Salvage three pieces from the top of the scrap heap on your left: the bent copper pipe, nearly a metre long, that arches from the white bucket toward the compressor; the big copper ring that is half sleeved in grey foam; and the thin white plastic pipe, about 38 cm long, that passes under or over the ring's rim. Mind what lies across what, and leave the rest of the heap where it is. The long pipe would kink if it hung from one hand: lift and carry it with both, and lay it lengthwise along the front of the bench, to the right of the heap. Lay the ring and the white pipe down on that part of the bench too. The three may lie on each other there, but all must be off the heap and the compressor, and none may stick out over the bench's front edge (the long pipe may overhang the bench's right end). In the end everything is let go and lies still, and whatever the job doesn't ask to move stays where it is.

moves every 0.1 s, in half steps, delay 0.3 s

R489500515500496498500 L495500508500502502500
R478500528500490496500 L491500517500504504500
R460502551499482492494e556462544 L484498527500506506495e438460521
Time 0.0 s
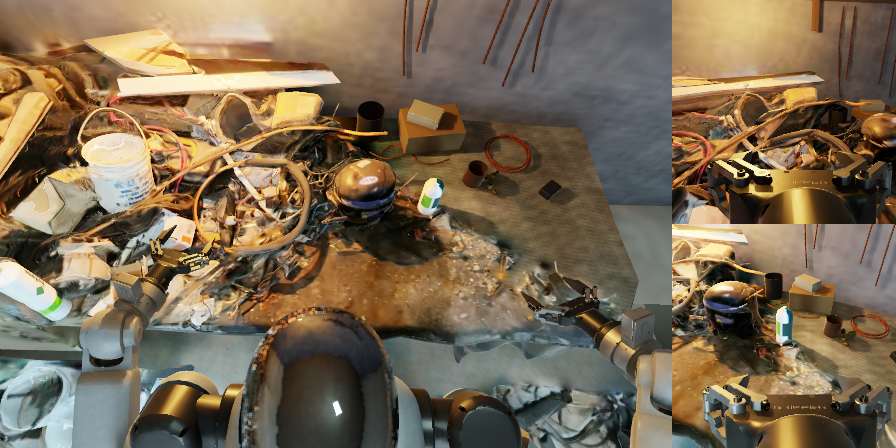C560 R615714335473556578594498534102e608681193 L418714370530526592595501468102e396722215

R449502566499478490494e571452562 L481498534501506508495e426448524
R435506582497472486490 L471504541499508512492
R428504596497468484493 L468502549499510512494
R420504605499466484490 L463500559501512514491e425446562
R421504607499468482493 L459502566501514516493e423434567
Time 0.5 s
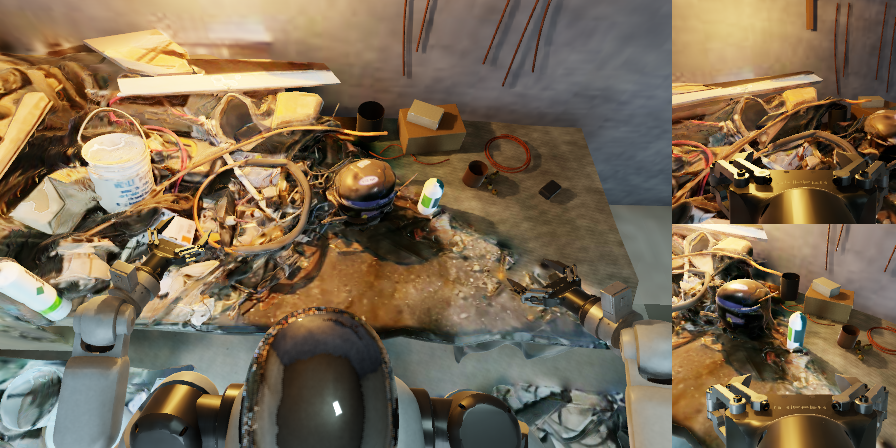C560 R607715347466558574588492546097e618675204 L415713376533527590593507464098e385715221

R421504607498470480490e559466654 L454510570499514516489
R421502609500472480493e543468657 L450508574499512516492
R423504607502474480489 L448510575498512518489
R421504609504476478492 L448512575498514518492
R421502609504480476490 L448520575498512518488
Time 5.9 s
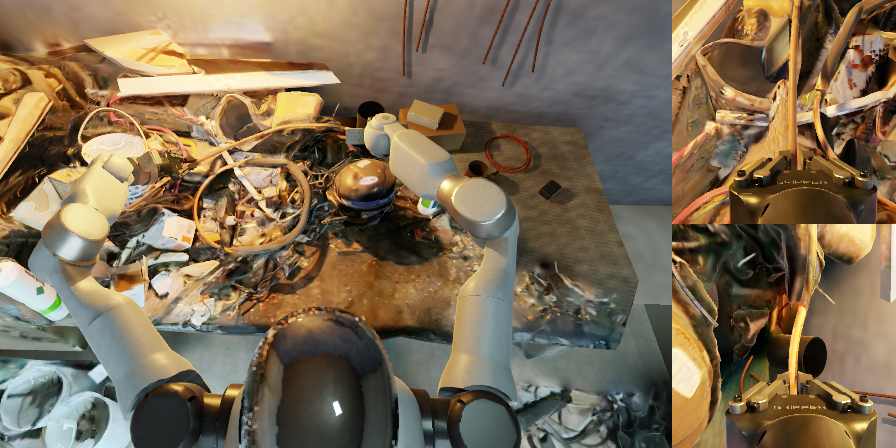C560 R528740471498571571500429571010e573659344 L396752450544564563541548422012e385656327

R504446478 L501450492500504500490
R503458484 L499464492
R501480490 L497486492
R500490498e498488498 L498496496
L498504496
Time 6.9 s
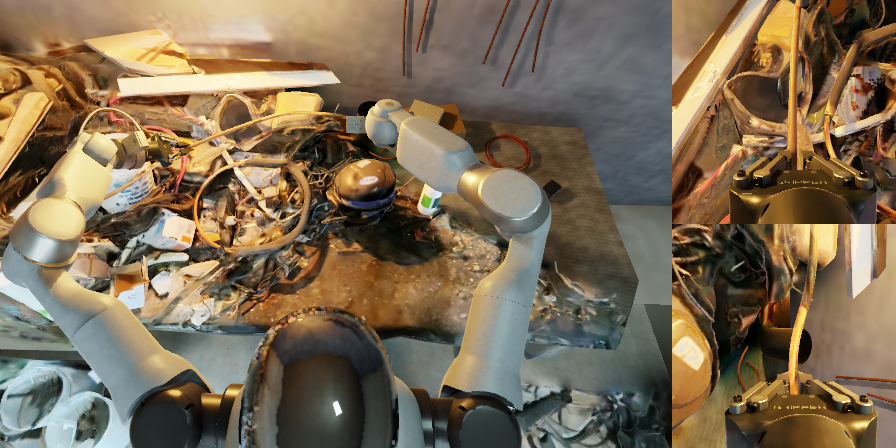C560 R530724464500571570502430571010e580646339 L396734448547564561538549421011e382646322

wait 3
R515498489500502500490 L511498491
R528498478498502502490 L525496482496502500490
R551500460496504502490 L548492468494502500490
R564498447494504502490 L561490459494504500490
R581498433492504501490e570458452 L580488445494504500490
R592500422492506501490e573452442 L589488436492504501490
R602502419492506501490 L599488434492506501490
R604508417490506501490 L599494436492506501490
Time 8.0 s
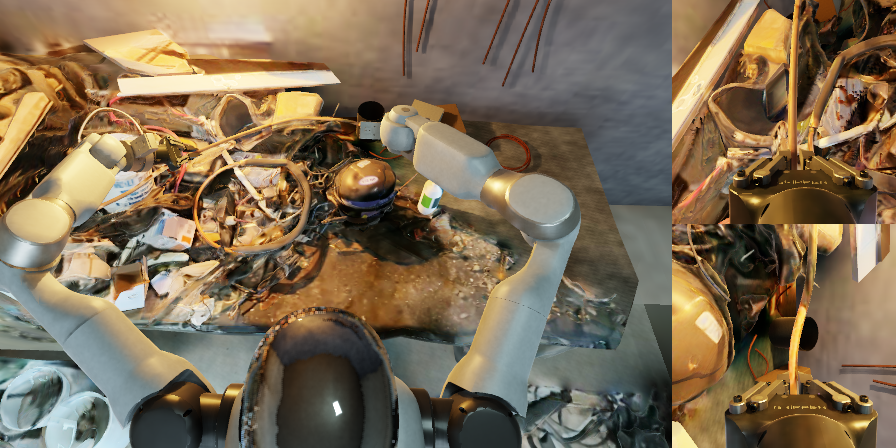C560 R539723455500573569505432573010e591643334 L406732441547566559536546419011e380639317

R606514421490504501490 L601500437492506501490e492480477
R604516425492504501490 L602502441492506501490e497486484
R608522427492506503490e558482429 L606508445492504501490
R609526431492506503490e550482430 L606512449492504503490
R613532434492506501490 L608516451492506501490
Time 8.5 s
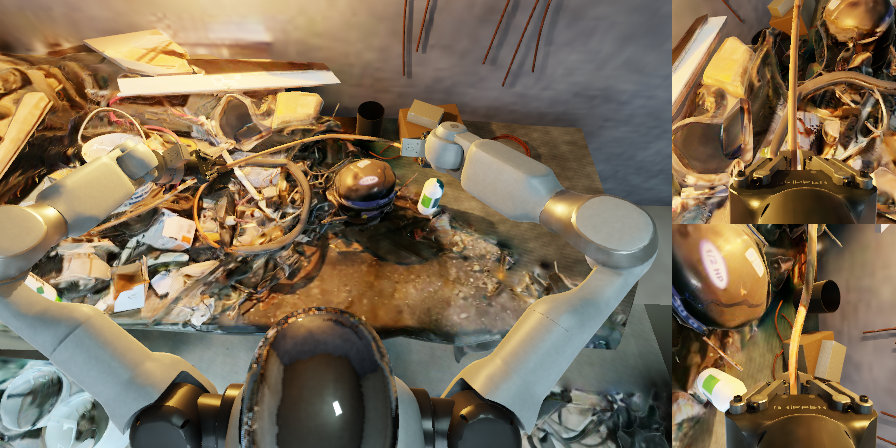C560 R563724436502577563508437577010e609636318 L429731426548571552532541415011e378630310

R611536439492506501490 L606520453494506500490
R609542441492506501490 L607528457494504502490
R612546445494504500490 L609534459494504502490e529508538
R610550447494504500490 L607538463494504500490e532516544
R610552449492506501490 L607540463494504500490
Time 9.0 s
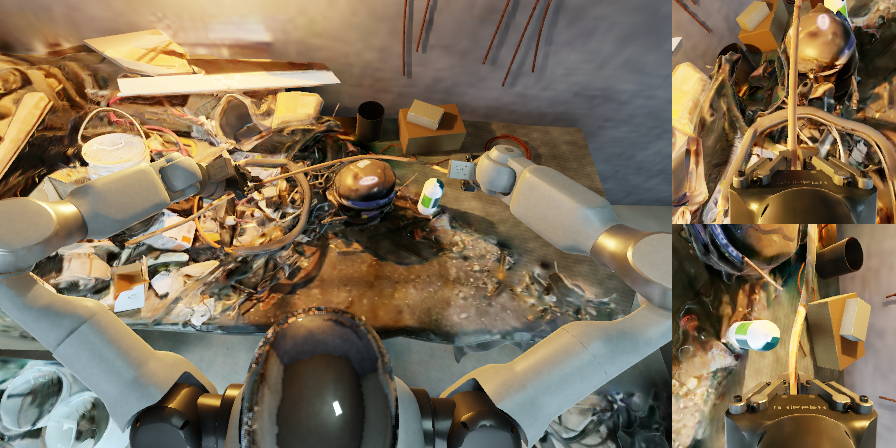C560 R590730420502581559512441580010e623635301 L455734414548574546529536412011e383626314

R610550453492506503490 L609538465494504502490
R612548453494506502490 L609538465494504500490
R612548451494506500490 L609538465494504500490
R610550451494506500490 L609540465494504500490
R612548453494506502490 L609538465494506500490e558534549
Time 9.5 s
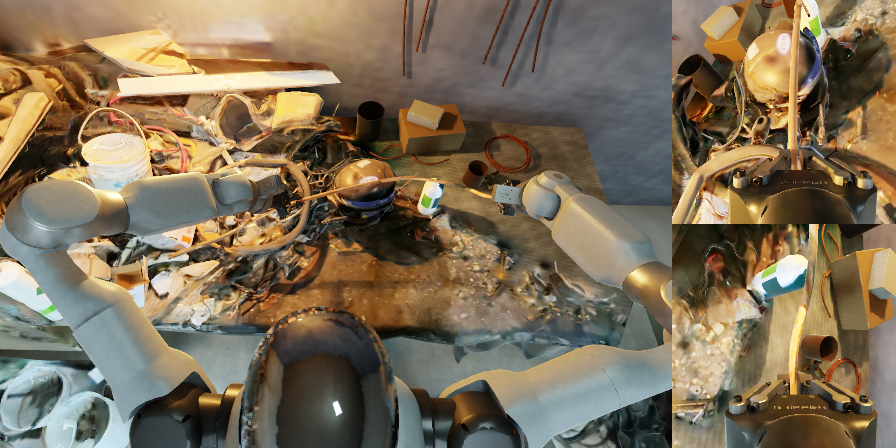C560 R617742408503584555514446583010e631642287 L482744406548577542527532409011e394629325

R610548453492506503490 L609538465494506500490e558540547
R612548453494506500490 L609538465494504500490
R612548453494504500490 L611538465494504500490
R612550451494504500490 L611538465494504500490
R612548451494506500490 L610536467
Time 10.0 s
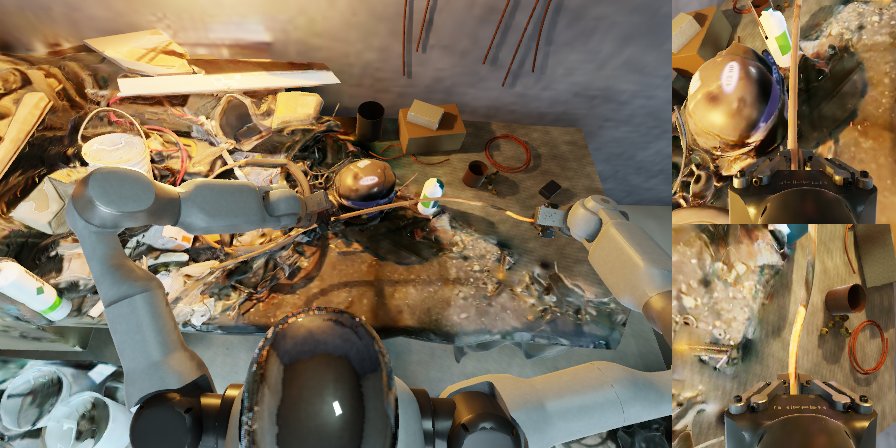C560 R644753396503586550517450585010e636648279 L509754398548580536523528407011e410636337

R612548451494506500490 L610536467496504500490
R612550449492506501490 L611538465494504500490e574562526
R612546453492504501490 L610536469494502500490e572566520
R610544453494504499490e493540539 L608536467494502500490
R599548458494504499490e491550541 L598536474494502500490
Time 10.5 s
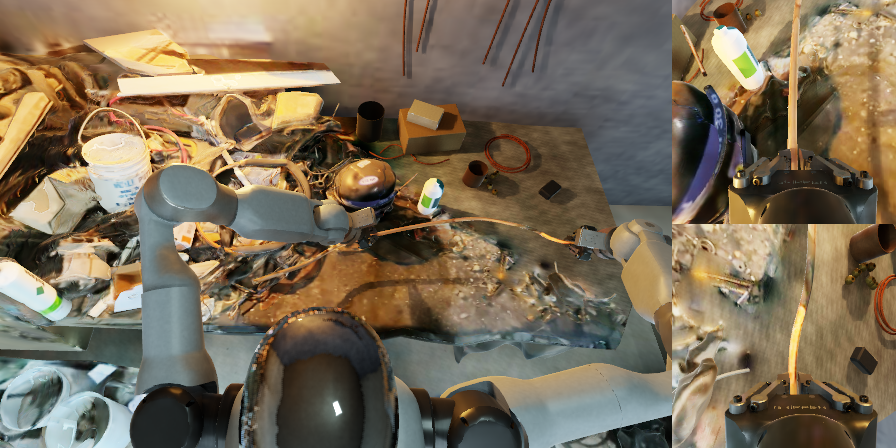C560 R670765384503588546520454586010e636654279 L535765389548582531520524405011e431645346

R587552461494504500490 L586540477496502498490
R556562473494504499490 L555554485496502498490
R532572477494504497490 L531562491494502499490
R509560487 L510552501
R505544492 L504538500
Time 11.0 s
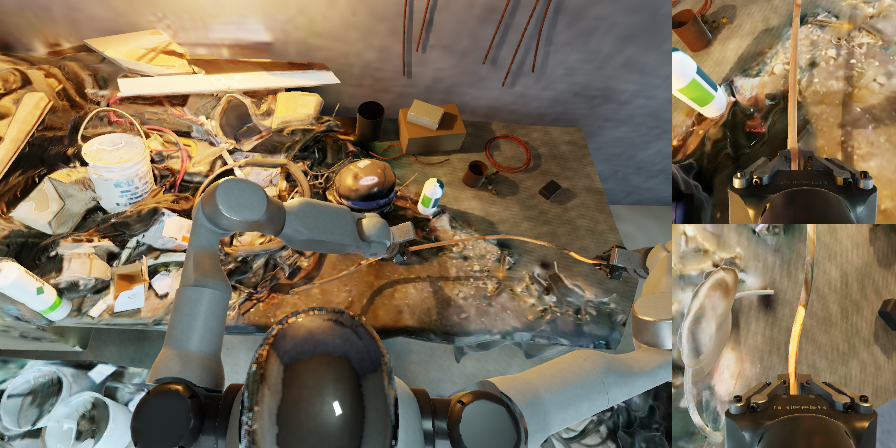C560 R693778374503591542523458588010e634664290 L558776382548584527518520404012e449659349

R506528496 L504522502
R503524494 L504518500
R506514496498502500521 L506508500500500500520
R504506496498502500521e495506508 L504500500500500500520
R502500498500500500517 L506496500500500498516
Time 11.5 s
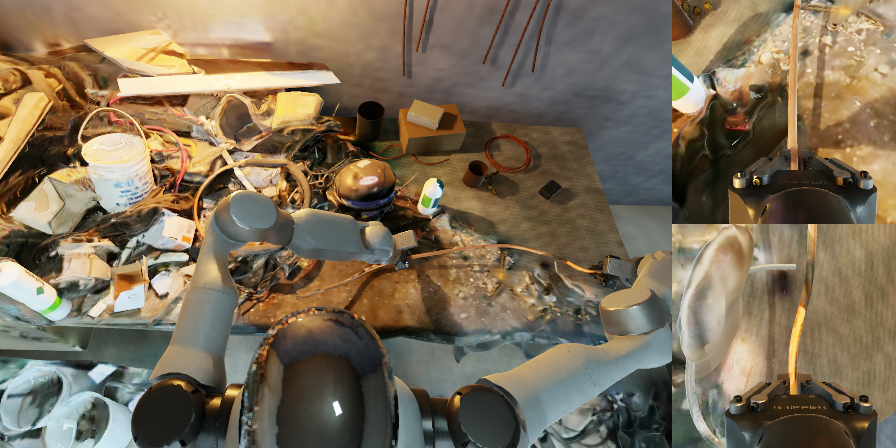C560 R695789373504591541524460588010e631674296 L560787381548584524517518403012e451670349

R494504499500498502505 L508498495498500498505
R490506501 L507498493
R492506501 L507498493
R494502502 L507500493
R496502500 L505500494
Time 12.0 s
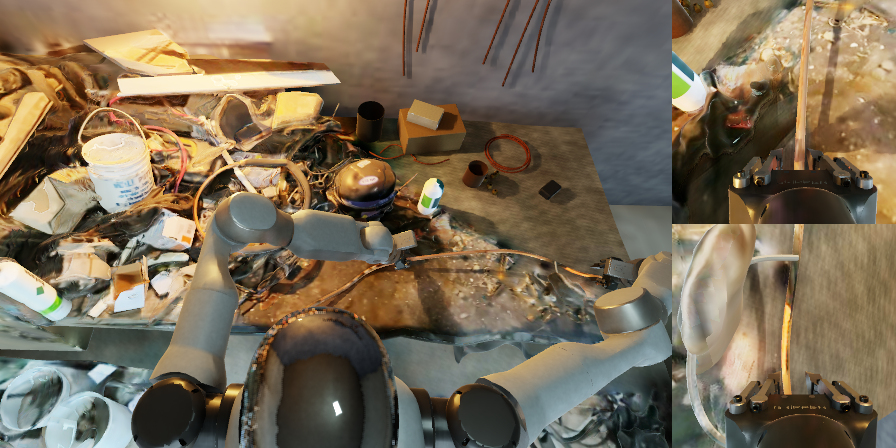C560 R697790372504591540524460588029e630675297 L560788382548584525517519403029e451671349

L504500496
hold
hold
hold
R500482494 L496488496
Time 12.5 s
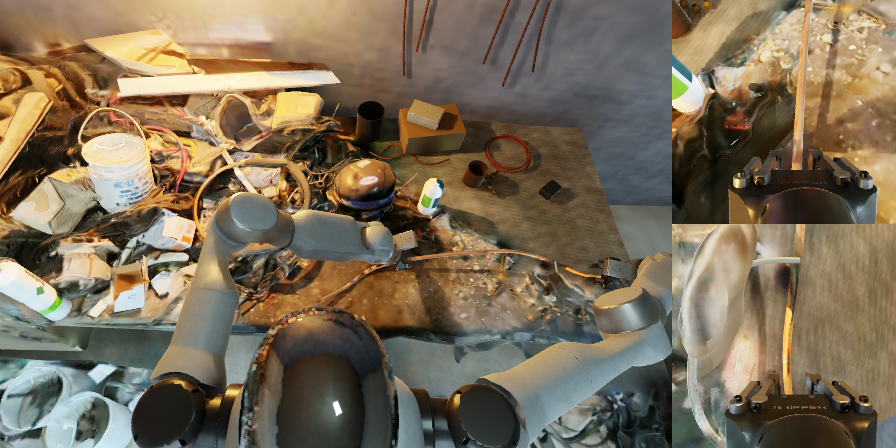C560 R696790372504591540524460588029e631674296 L561788382548584524517518403029e451671349

R499466490 L492476495
R495436484 L482456496
R486418479502500504500 L473446492
R461398491509500517500 L459438495e460434501
R444392503514500527500 L448434496e450428498
R417398517521500532500 L427438512500500498500
R396408525523500538500 L415448517496500496500
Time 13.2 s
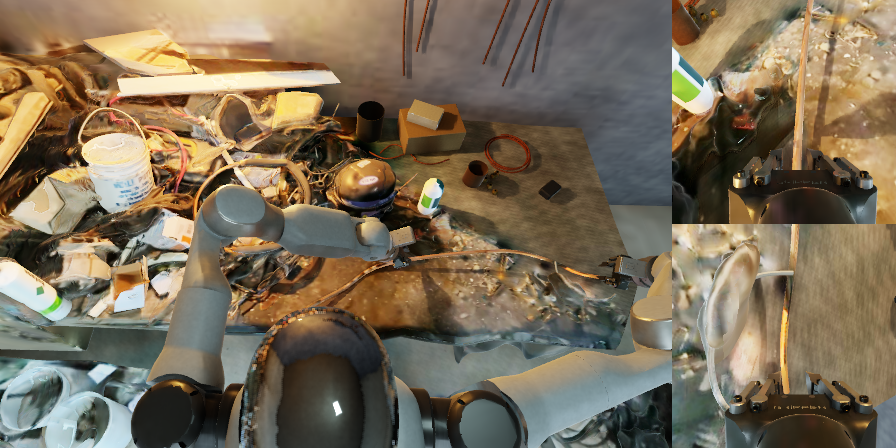C560 R694776368502591540525460588029e635663286 L557778380548584524517518403029e445664349

R376426526521494538500 L406452526496498496500
R374436529519490533500 L408450530498496496500
R368446525514486523505 L406450528498494496500
R366452525511482517505e502526452 L408450528496492494500
R360458528509474511505 L406452530496490494500e427454462
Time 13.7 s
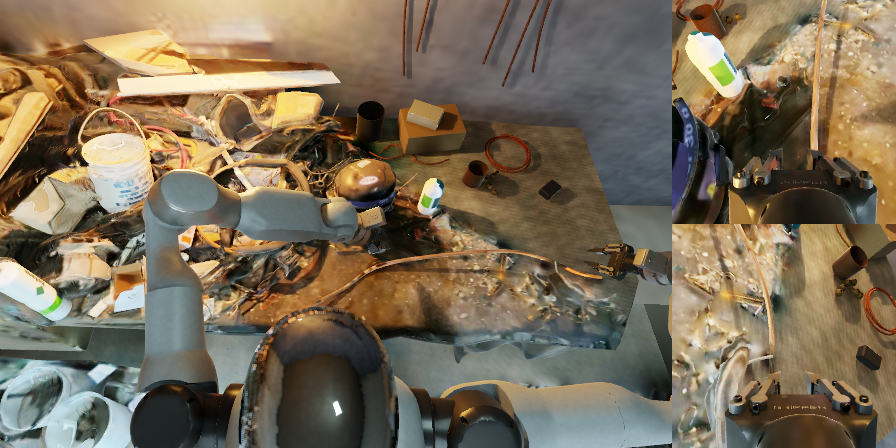C560 R671755371475581553536457583029e639659266 L537763385551583523519515403030e426650346

R363468523504470504500 L404454530498486494500e430456460
R359478520502468500500 L402460530498484494500
R357484522500466496500 L400468528496484494500
R355490522497464490500 L398476533493482493500
R357494520495460484500 L397482537493480493500
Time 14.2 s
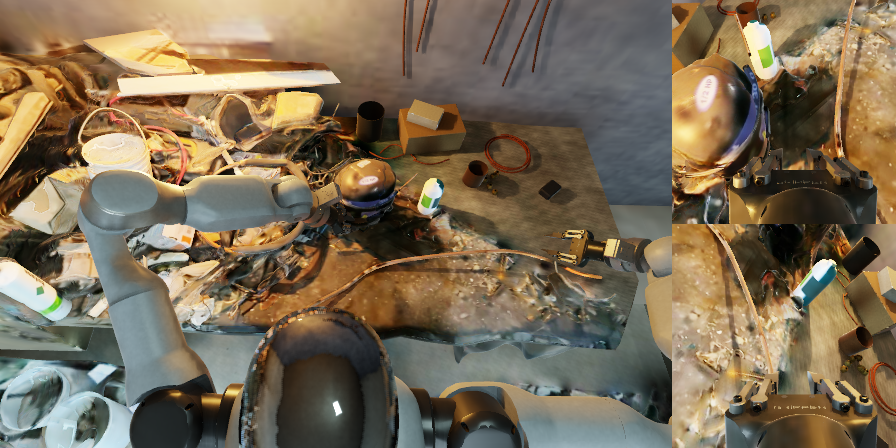C560 R638745376457574551524455586035e639662259 L513750392553581525529510405030e406640337

R357496518495460482500 L393488537495480492500
R361496520497460482500 L393486537497478492500
R363494517499458482505e480466578 L391488537497478492500
R365494517500460480505e475468580 L395488537497478490500
R363492515502460482505 L393488541497478490500
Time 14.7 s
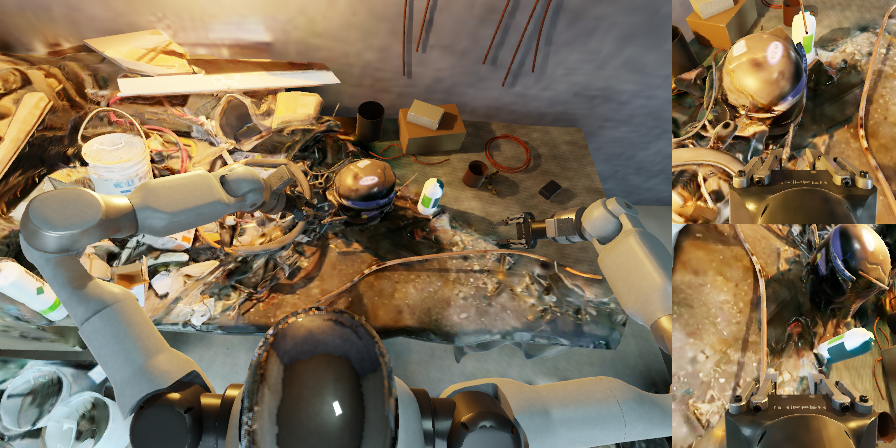C560 R603743382452581533489457590035e637654272 L488745400554579529545502411030e388640326

R363490515502460482500 L391488539499478490500
R365488517504462482500 L391486539501476490500
R365486519508464481500 L391488537501476492500
R365488517511466483500 L393490537501478492505
R363492515509466485500 L391494539501480492505
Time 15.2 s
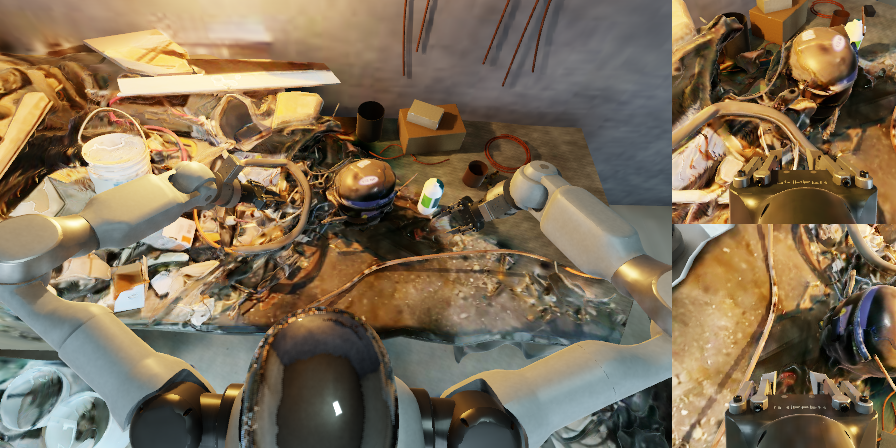C560 R570741387458589518452461579041e629644294 L461742409555574538561495421030e375643314

R365502515509468487500e431488582 L387508539500480496500
R367510519509470487500e426498580 L389516537500480500500
R367520519509474491505 L391526535500480502500
R369524521509478491505 L390532533500482504500
R373528519509480493505 L390536533499482506500
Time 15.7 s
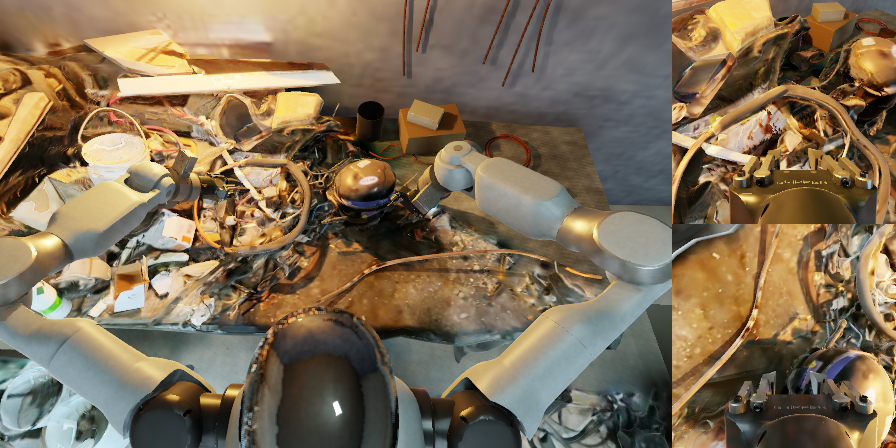C560 R536740392466593515427464558041e612636315 L435741418552571548574492433034e368648305

R369528521510482495500 L390536533499482508500
R377528520510484495500 L400532530501486510500
R379526520510486497500 L410528528501488510500
R399520518508490499500 L426522522499490508500
R415518517506492500500e444538529 L437518519500492506500
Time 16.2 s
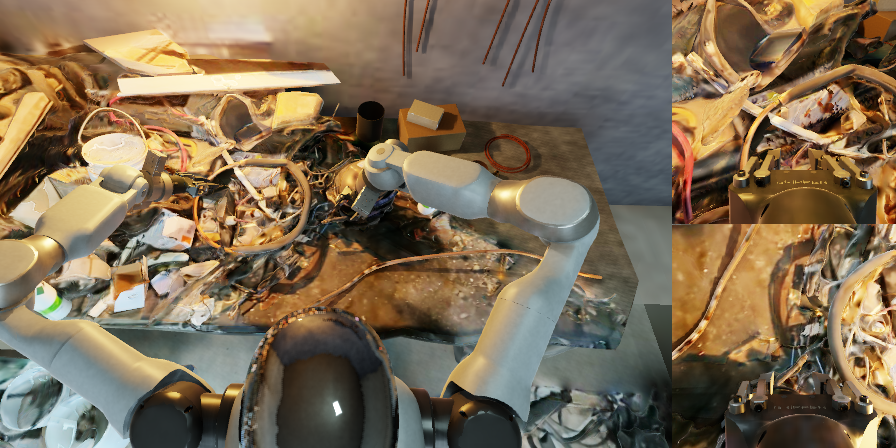C560 R503746397470594517415466540046e590638333 L409749427541573555583495445034e368651306

R443512515506496500500e466538521 L455514516500494506500
R456508508502498502500 L467512509498496504500
R480502506 L484506503
R494500502 L490504501
L496502498
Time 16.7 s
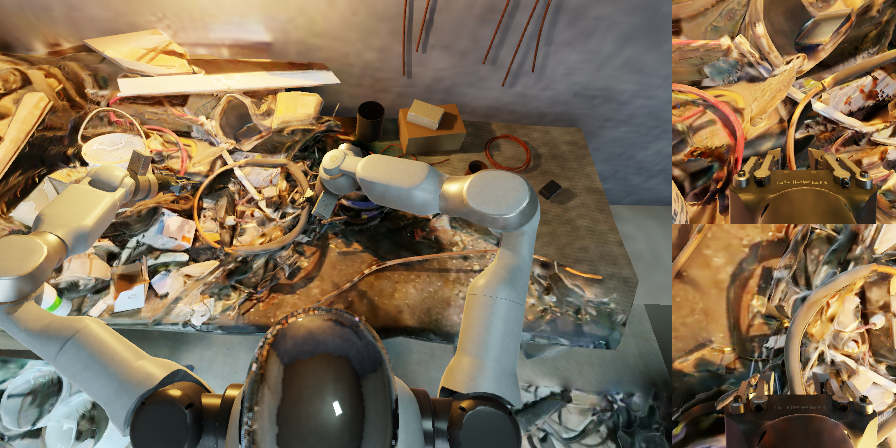C560 R481751400469593520412464531046e574645341 L394753432533574558587500450034e369652308

L496502498
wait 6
R496516502 L505514508
R495532506 L509526513
R491548509 L516540521
R491556511502500498500 L516544529
R489552509e491556511 L516542527502498500496
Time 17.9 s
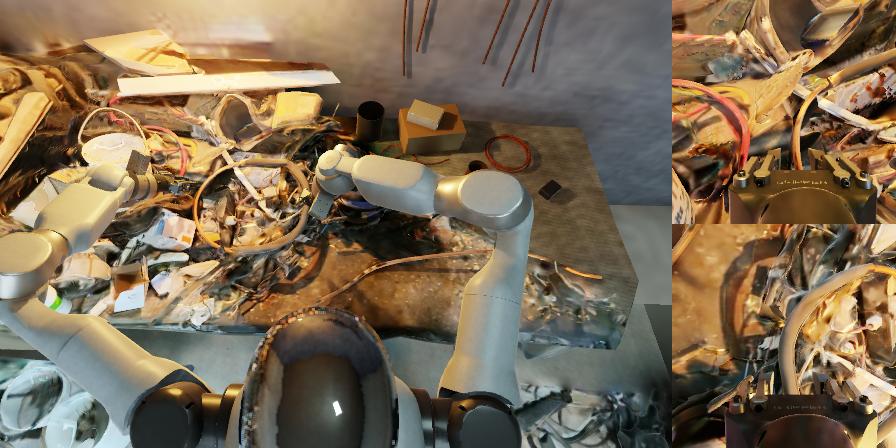C560 R479753401469593520412464531046e572647342 L393756433532575558587500451034e371653311

R489546507e493556509 L512532527
R486534505 L510524521
R491524509 L510516519
R495510506500500500460 L505508512500500500469
R498504504500500500460 L502502506500500500469
